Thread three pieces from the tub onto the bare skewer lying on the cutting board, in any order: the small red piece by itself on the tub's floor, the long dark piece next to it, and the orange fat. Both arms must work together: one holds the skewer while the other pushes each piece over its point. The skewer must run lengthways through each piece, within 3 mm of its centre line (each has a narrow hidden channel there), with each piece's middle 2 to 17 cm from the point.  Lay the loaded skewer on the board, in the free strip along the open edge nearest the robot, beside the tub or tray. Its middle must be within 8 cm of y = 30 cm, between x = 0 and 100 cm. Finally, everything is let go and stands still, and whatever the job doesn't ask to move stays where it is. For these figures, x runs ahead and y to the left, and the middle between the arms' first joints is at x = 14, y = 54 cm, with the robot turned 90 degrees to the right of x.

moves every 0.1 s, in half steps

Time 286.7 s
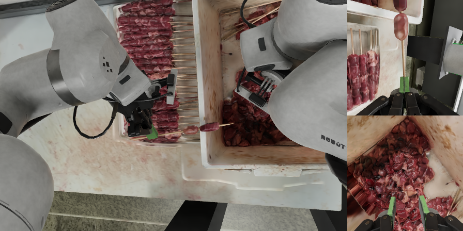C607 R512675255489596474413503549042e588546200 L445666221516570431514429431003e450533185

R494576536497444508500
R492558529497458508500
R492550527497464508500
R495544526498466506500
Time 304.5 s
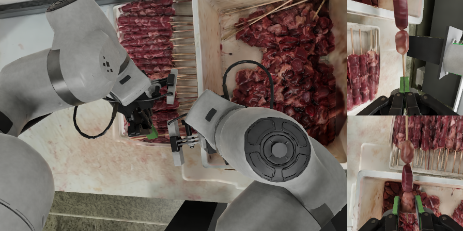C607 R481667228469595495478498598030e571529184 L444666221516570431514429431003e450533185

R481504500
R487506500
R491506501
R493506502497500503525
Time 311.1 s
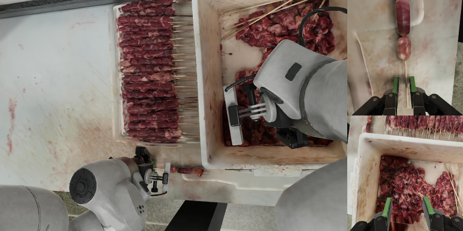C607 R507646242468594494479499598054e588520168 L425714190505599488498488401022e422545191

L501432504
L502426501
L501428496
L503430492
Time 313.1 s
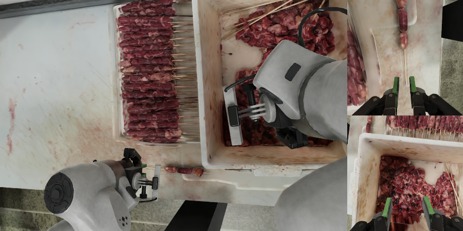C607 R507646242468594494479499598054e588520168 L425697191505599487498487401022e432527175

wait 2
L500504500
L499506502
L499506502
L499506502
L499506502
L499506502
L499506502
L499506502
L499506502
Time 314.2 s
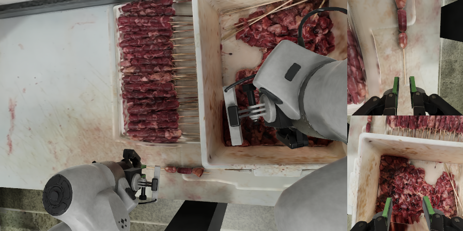C607 R507646242468595494478499598054e588520168 L425696191505599487498487401022e432526174

L499504502
L499504504
L499502504
hold
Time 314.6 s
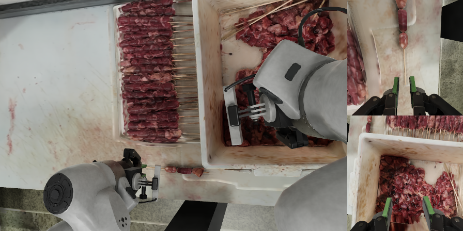C607 R507646242468595494479499598054e588520168 L425696191505599487498487401022e432526174

hold
hold
hold
hold
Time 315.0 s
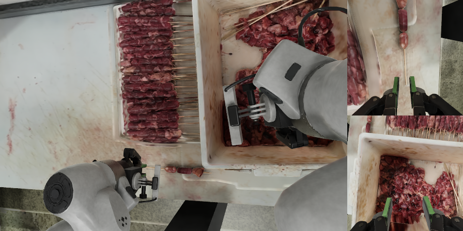C607 R507646242468595494479499598054e588520168 L425696191505599487498487401022e432526175

hold
hold
hold
hold
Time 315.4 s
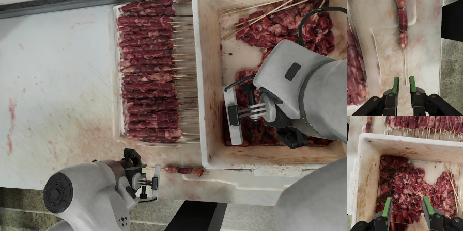C607 R507646242468595494479499598054e588520168 L425696191505599487498487401022e432526175

done
